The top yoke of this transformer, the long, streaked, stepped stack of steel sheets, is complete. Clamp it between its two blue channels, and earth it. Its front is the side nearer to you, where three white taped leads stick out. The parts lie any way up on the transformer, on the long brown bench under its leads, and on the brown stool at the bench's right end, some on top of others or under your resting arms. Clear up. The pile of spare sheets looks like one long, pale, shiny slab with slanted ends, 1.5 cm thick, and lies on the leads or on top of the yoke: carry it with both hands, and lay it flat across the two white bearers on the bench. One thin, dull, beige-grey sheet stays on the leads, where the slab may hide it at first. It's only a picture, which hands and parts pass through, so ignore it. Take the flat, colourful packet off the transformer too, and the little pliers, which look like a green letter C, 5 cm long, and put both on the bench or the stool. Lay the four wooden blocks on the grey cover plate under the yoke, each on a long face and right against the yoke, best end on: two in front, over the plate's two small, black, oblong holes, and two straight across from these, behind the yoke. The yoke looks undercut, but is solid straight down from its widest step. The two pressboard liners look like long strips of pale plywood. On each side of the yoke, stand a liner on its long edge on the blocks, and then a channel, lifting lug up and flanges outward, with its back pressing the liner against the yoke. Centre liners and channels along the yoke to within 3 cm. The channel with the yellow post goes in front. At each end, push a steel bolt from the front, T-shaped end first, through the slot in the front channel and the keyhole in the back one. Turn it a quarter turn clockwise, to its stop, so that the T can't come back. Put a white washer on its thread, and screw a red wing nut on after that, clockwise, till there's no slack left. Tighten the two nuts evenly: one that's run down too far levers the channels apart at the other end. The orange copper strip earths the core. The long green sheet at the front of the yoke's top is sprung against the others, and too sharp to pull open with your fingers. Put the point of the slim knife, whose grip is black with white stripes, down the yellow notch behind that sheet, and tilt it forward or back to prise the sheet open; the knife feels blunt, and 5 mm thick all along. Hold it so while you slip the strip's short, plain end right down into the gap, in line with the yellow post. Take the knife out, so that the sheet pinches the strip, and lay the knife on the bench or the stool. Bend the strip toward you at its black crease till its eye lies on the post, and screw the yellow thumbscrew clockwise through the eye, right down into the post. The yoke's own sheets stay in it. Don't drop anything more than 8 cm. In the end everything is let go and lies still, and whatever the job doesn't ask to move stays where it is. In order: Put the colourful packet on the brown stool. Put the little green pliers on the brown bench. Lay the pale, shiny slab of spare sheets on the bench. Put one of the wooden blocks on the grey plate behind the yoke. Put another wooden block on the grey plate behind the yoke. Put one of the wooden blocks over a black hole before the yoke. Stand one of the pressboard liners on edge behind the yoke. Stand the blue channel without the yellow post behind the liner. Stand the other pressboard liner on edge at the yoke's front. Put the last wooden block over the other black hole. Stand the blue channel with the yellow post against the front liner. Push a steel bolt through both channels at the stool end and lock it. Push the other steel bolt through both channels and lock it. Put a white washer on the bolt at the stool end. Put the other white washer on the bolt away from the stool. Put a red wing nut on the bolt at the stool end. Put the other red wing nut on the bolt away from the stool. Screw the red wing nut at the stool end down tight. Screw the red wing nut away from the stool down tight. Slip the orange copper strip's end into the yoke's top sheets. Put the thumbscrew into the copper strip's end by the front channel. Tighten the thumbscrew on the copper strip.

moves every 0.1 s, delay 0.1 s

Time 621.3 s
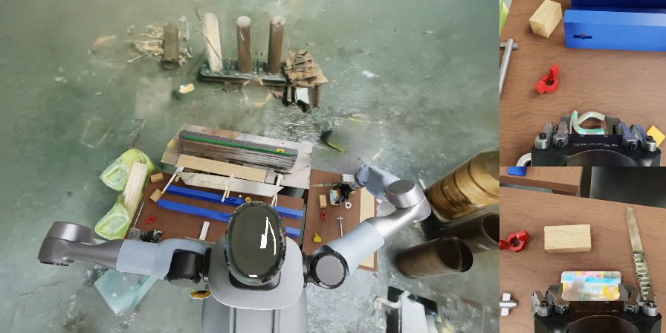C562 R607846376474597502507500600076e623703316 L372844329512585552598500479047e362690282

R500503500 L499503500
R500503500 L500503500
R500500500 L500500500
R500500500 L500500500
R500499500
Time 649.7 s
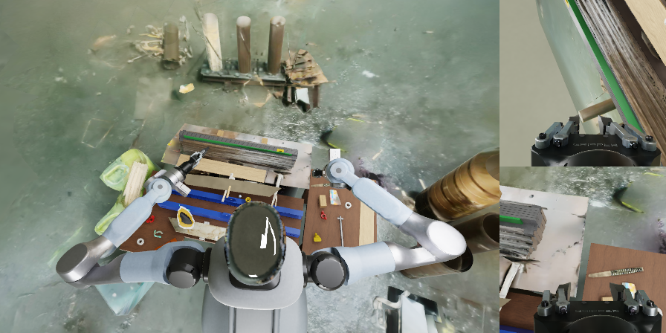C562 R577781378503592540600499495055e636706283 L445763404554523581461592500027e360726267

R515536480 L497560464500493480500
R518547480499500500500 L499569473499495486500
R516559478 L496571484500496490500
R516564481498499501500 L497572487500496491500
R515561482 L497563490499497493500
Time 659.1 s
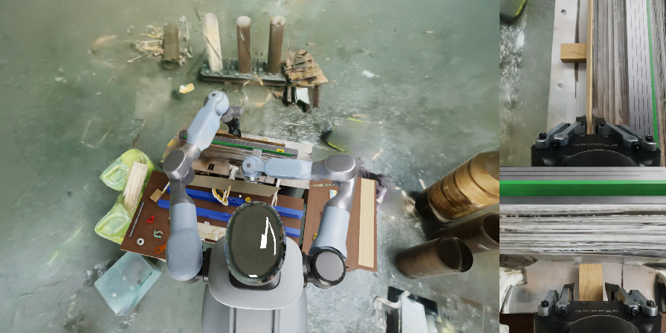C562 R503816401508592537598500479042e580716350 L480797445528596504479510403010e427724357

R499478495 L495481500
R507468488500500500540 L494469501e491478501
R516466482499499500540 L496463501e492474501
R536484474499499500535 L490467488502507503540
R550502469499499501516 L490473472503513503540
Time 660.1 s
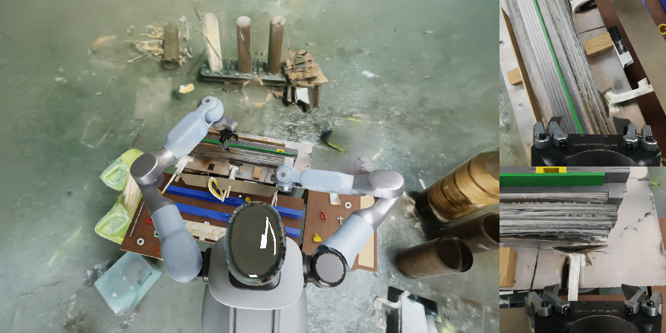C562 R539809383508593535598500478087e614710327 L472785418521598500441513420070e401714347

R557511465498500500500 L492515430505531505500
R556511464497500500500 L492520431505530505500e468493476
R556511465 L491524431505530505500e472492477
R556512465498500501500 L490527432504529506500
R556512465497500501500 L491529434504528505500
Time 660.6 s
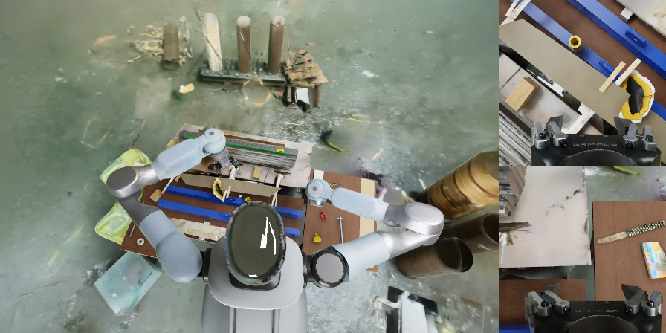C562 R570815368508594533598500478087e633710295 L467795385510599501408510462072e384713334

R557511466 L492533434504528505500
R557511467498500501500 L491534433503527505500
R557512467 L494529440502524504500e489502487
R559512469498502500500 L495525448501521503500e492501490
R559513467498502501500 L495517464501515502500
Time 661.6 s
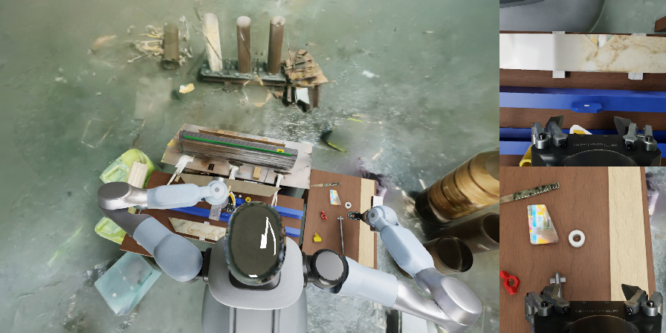C562 R629826340506596528598500479087e633710240 L462815346501600507402500522072e375716324

R531507482
R522504488
R514503491 L502499500
R513503492 L502499500
R507502495 Le503494504
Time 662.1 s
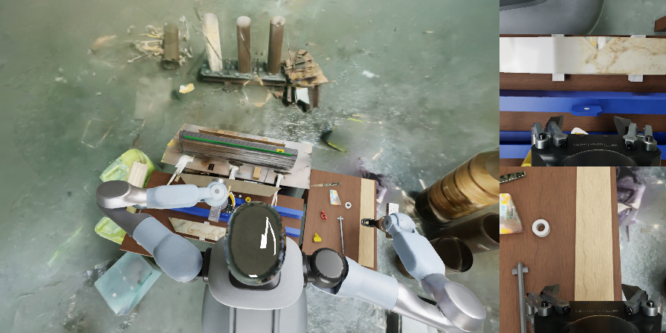C562 R643829333506596527598500479087e632707237 L462815345501600507403499523072e375714324

R502501498 Le503494504
hold
R498501499
R498501499
R498501499
R498501499
R498501499
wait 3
R500510502499500500500 L500504501503499499500
R501520505 L500509501507499498500
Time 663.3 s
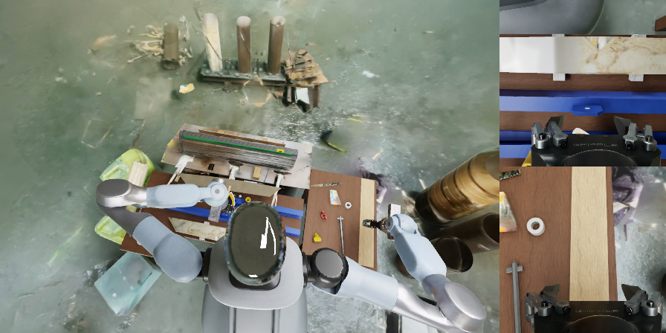C562 R644830333506596526598500478087e632707238 L462815346502600508403500523072e376713324

R503528506 L499516497511500498500
R506530504 L499519495513500497500
R505526502e506510518 L499522491514500496500
R505521502e504510514 L498523491515500496500
R504514505 L498522489511501496500
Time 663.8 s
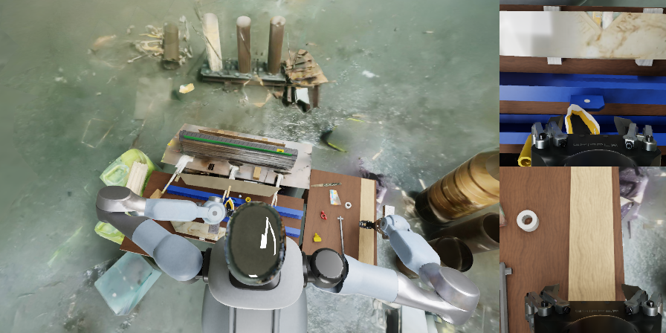C562 R645843335506597525598500478087e635709247 L463822349506593535402498522072e373719321

R503510506 L498519489508500497500
R502505503 L496514494507499498500
R502502501 L497512493505500499500
L498508495
L497505497
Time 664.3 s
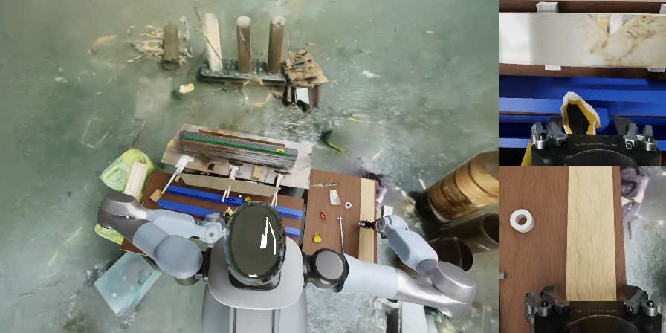C562 R645846336506597525598500478087e636710251 L463828347511587549402500522072e372725318

L498502500500500501460
L498501501500500501460
L498501500500500501460
L498501500500500500460
L498501500500500500460
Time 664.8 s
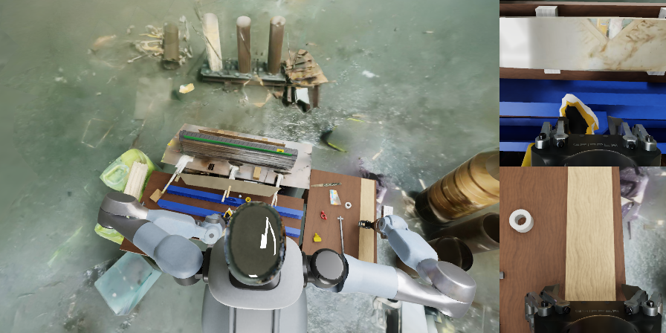C562 R645846336506597525598500478087e636710251 L462829346510587549402499522052e372726318

L499501500500500500460
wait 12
R500501500
R500502500
R500503500
R500503499
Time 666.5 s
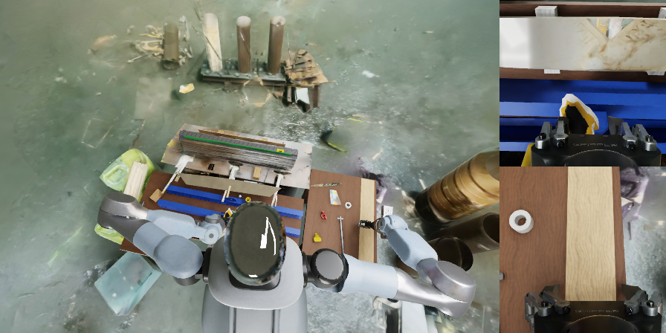C562 R645847336506596526598500478087e636710251 L462829346511587549402499522052e372726318

R500503499
R500504499
R500504499
R500504498
R500500500
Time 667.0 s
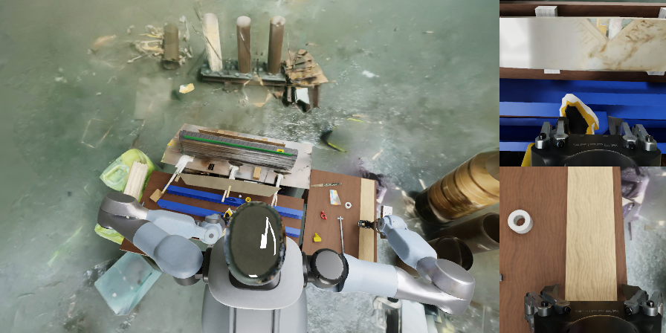C562 R646848337506596526598500478088e637711253 L462829346511587549402499522052e372726318

R500500500
R500499500
R500498499
hold
hold
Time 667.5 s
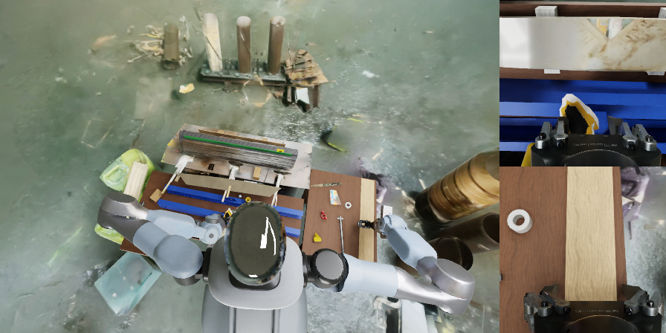C562 R646848337506597525598500478088e637711253 L462829346511587549402499522052e372726318

hold
R500497499 L499498500496500501490
R500495498 L499494499493500502490
R500497499501500500460 L499487500488499503490
R500499501501500500460 L500480502486500504490
R500500500500500500460 L503474509487500504490
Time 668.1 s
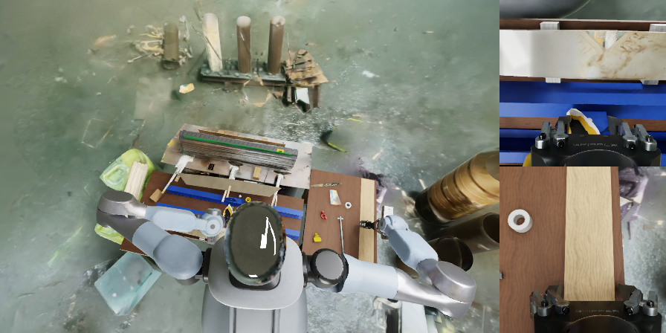C562 R646847336506596526598500478075e636710251 L461828343507594534402500522052e372722319

R500500499500500500460 L503473511487500504490
R500500500500500500460 L503466509486500503490
R500500500500500500460 L502458512488500503490
L502447515493500502490
L502440514496500502490
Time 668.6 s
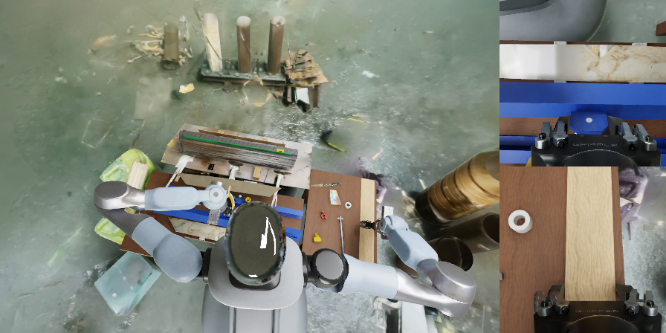C562 R646846336506596526598500478072e636710251 L461812342501600505402500522052e375711323

L505439522
L507441531501501500490
L510453545505500499490
L512464556508500498490
L512471558508500498490e514477510
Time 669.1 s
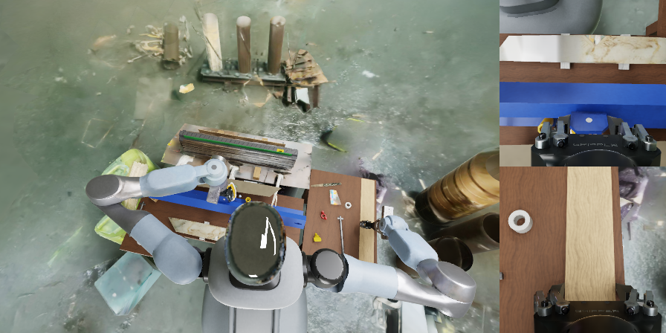C562 R646846336506596526598500478071e636710251 L464788354501600503402500522052e378699325

L512471558508499498490e516476510
L510471559509499499490
L510473558509499499490
L513474558508499498490
L514474559508499497490e518485512
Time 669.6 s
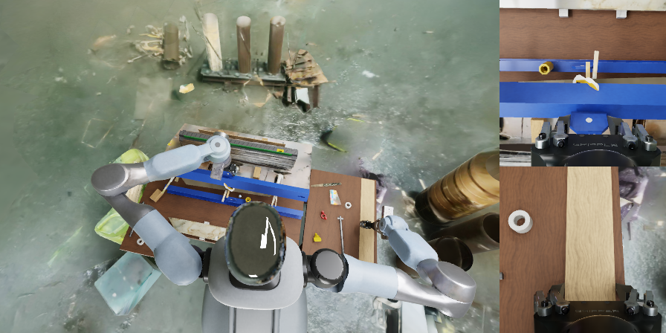C562 R646846336506596526598500478071e636710251 L468776382503599516402499522052e385692331

L513477561509499497490e519486512
L510479561509499499490
L511484560508499499490
L513486560508499498490
L513489560508499497490
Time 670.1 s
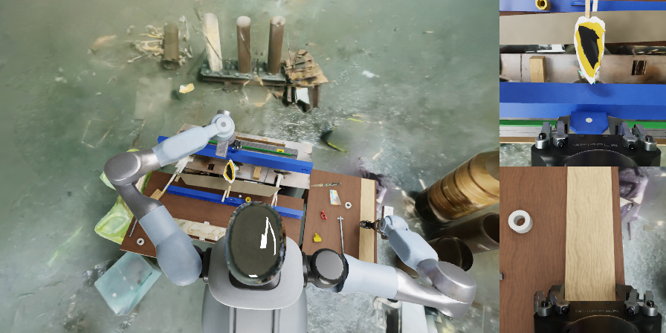C562 R646846336506596526598500478072e636710251 L474768411505595530402499522052e395689339

L513490561508499497490
L513491560508499497490
L513491560508499497490
L512498558508499498490
L512504556507499498490
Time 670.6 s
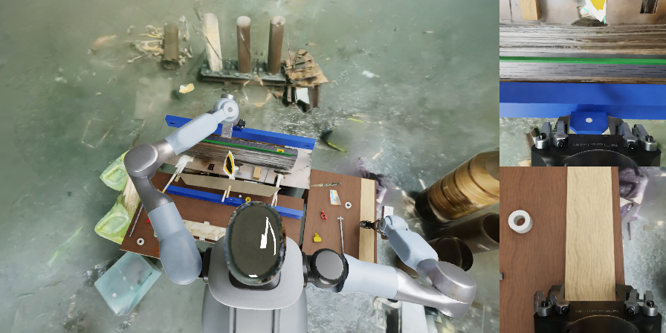C562 R646846336506596526598500478072e636710251 L479765441508590543402499521052e405693347

L508518535504499498490
L503528518503499498490e510506505
L500535506e504504502
L498535502
L499534500
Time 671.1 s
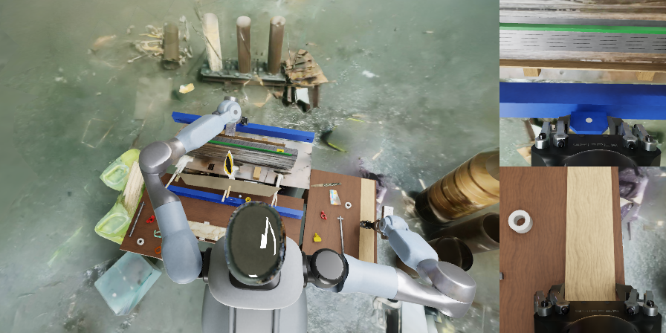C562 R646846336506596526598500478072e636710251 L481778454510587548402500521052e412699352

L501536498
L502529498
L502523499e507501503
L501512498e505494501
L498504497
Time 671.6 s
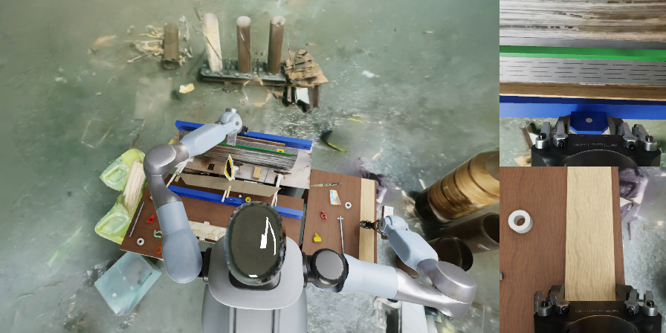C562 R646846336506596526598500478072e636710251 L481794452510587548402500521052e413704353

L497501494
L497501492
L498502490
L498502490e498491498
L499502493e501491499
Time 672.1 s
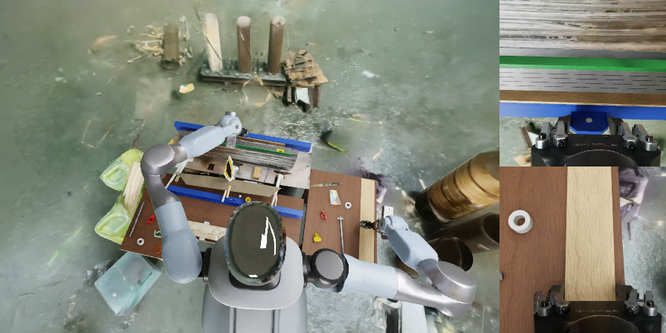C562 R646846336506596526598500478071e636710251 L480794450510586549402500521052e411702352

L499502495
L500502497
L501502497
L501502497
L500502497
L500502497
L500502498
L501502498
L501502498499500500514
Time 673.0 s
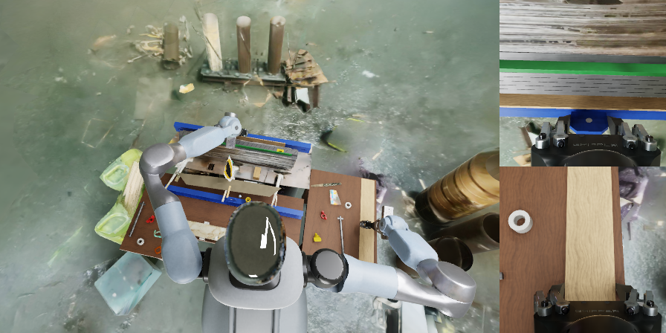C562 R646846336506596526598500478072e636710251 L480794449510586549402499521052e411700352

L500502498499500500510
L500501498499500501508
hold
L499489495
L496479491
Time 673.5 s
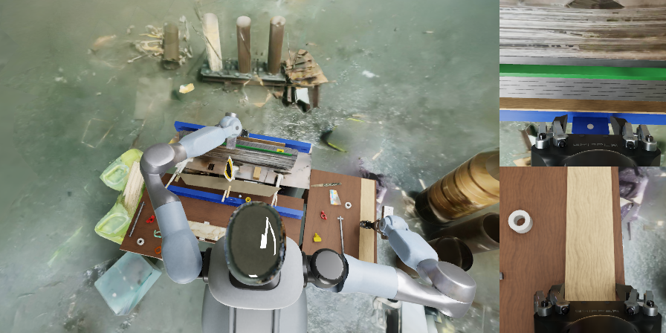C562 R646846336506596526598500478072e636710251 L480795448510587548402499521061e411699352

L497465489
L499456489e489473489
L485452500504502499500e482473484
L467453510506502500500
L445464519507502500500
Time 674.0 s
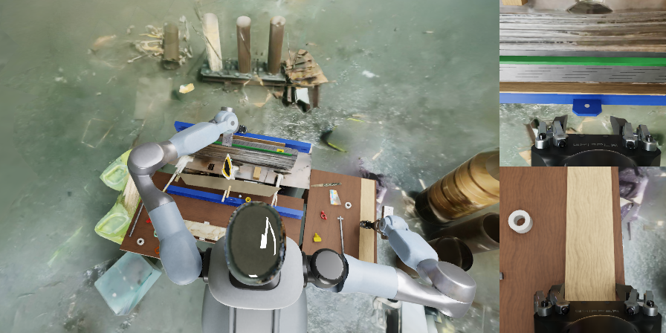C562 R646846336506596526598500478072e636710251 L476778444511586550402499522061e404691346

L441470524509503500500
L431482519507503501500
L430488513506504502500
L427497505504505502500
L427504497503505503500
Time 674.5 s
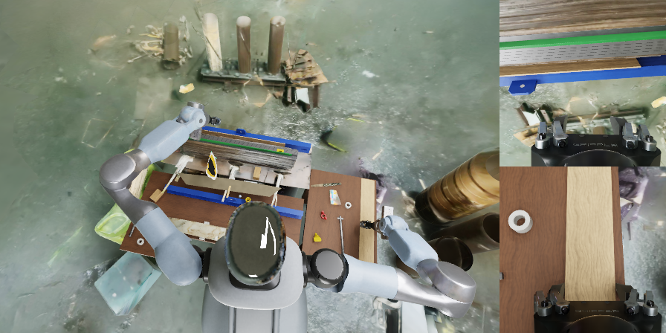C562 R646846336506596526598500478072e636710251 L445767452514580559405494530061e387690332

L428513488500504504500e472499468
L432518481499505504500e476497469
L436521475498505505500
L437526470496504505500
L445529465494505504500
